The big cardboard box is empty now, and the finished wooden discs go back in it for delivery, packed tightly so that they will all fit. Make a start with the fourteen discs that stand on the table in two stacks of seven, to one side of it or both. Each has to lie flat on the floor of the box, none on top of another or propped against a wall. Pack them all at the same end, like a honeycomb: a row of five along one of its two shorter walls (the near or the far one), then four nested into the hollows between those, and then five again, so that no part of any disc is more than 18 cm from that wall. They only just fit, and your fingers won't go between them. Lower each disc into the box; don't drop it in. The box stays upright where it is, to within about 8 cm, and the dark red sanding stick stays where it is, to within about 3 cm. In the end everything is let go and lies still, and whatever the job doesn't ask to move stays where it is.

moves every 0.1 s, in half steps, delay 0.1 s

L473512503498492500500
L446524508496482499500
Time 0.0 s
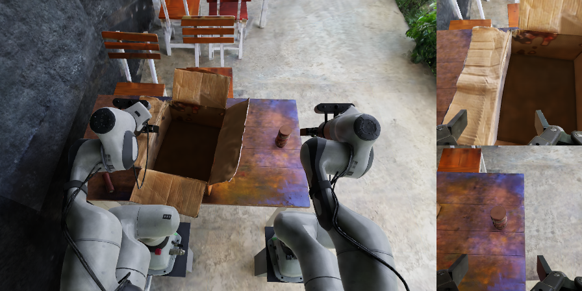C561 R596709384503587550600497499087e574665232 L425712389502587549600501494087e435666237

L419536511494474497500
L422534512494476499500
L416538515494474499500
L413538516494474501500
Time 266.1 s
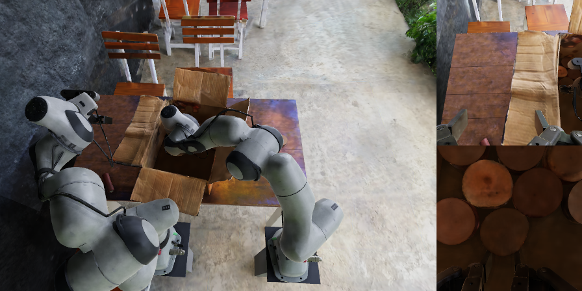C561 R449803421502599510600499494032e531681347 L380712398503587549600500494087e443646263

R514440468500500502535
R533396474500502500521
R567364480500504500508
R591348483
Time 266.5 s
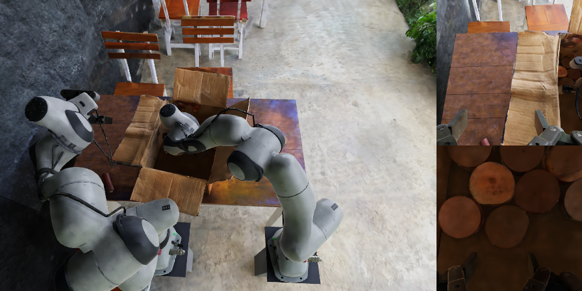C561 R449793421501599511600499494068e534674344 L380712398503587549600500494087e443646263

R611354482
R620364478498506502500
R623376474496506501500
R621382472496506501500
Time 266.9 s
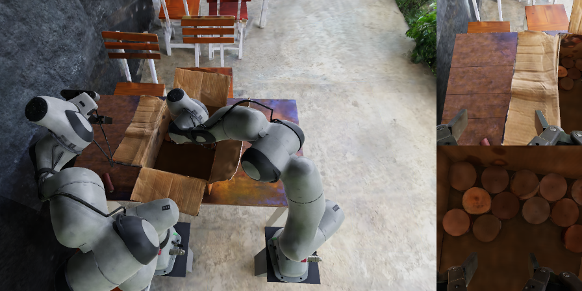C561 R464771423502599512600499492068e544660338 L380712398503587549600500494087e443646263

R619386472495506503505
R619388474497508504505
R621390474497508504507
R623392476497508504500
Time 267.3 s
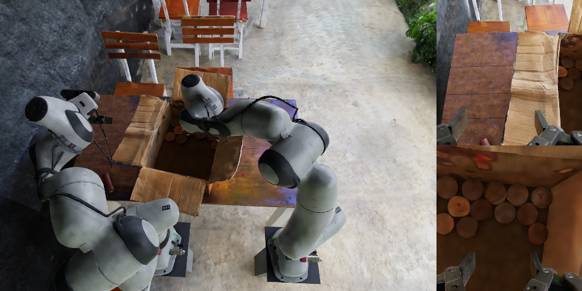C561 R479756423503599511600498490073e554650330 L380712398503587549600500494087e443646263

R625394477497508504500
R626398479499508504500
R628402479499510504505
R630406478499510506505
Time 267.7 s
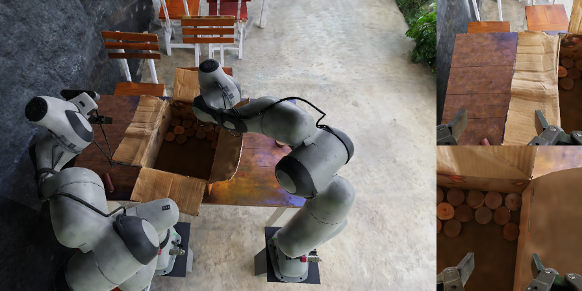C561 R500737423504599510599497487075e564643319 L380712398503587549600500494087e443646263

R616424477499510506507
R604438479499508506500
R592452479499508506500
R563470479499506506500
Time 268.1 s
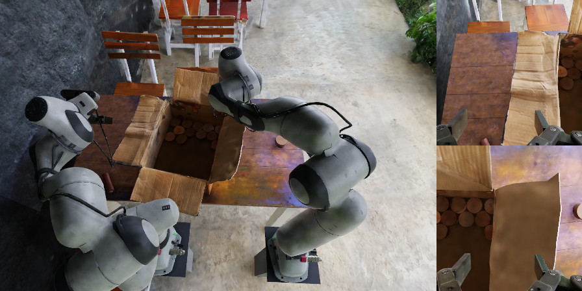C561 R517725423505599510599497483082e571639311 L380712398503587549600500494087e443646263

R565476482499506508500
R570478483499508508500
R584476485499508508500
R570478485499506506500
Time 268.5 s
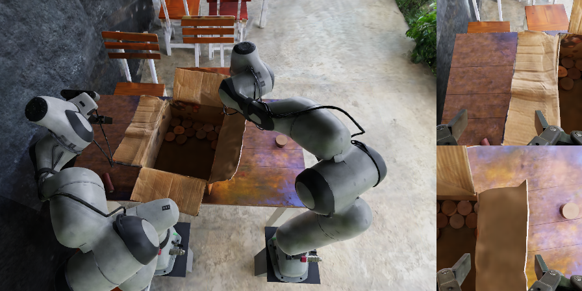C561 R528721423505599510598497481082e574638307 L380712398503587549600500494087e443646263

R572486485501506506505
R574496484500508508505
R587504484500508508505
R572506485500508508500
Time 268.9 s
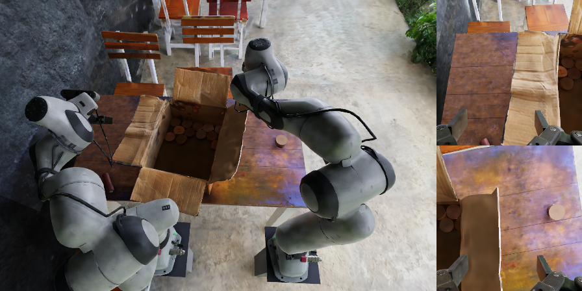C561 R540719423505599509598497478087e577637304 L380712398503587549600500494087e443646263

R569516489500506508500
R567528490503506507500
R572538495505506507500
R558534497505506507500
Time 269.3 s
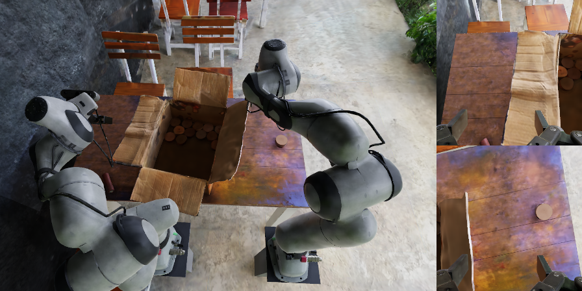C561 R551722423506600507597496476087e578637302 L380712398503587549600500494087e443646263

R557542499505506507500
R557550499507506507500
R561560501507506507500
R549550501507504505500
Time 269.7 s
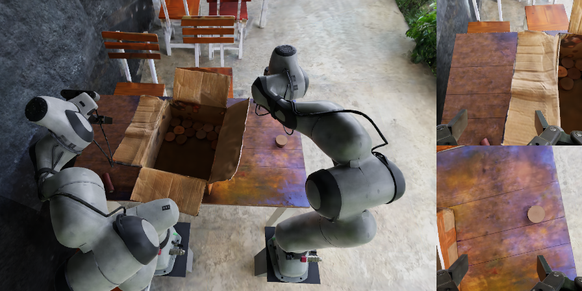C561 R560728423505600507596497474087e580637302 L380712398503587549600500494087e443646263

R547556501505504505500
R546564505505504505500
R549574509505504505500
R541566510505504505500
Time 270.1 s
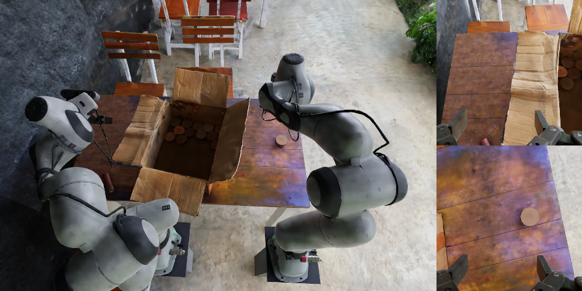C561 R567736423505600508596497473087e580637303 L380712398503587549600500494087e443646263

R541572512505506505500
R538576513506506503500
R540584514506504503500
R533570510506504503500
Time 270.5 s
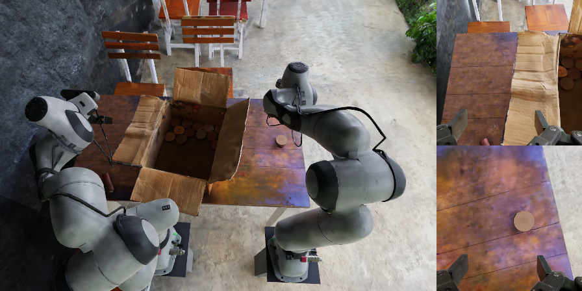C561 R574747424505600508596498471087e580638306 L380712398503587549600500494087e443646263

R533574510505504505500
R533578510505504505500
R535586511505504505500
R527572509505506505500
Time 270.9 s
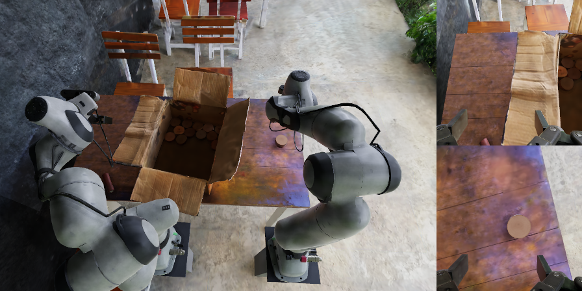C561 R580759426505600508596497471087e580639313 L380712398503587549600500494087e443646263

R525576509505506505500
R522580510505504505500
R526588511505504505500
R523572508505504505500
